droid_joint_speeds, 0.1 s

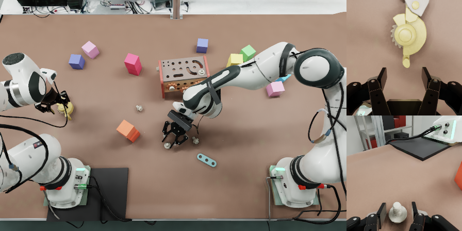R joints 8 57 52 -120 41 151 -133, 138 57 30, -67 55 -50, 63 77 0, 46. L joints 33 -22 -30 -168 -12 142 -15, 291 582 107, -13 4 -99, 50 -86 -10, 63. Camera -87 27 1040, 35 0 -94, 0 -100 0

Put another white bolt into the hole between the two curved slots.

[0.00, 0.01, 0.00, 0.01, -0.01, 0.00, 0.00, 0.49, 0.00, 0.00, 0.00, 0.00, 0.00, 0.00, 0.00, 0.30]
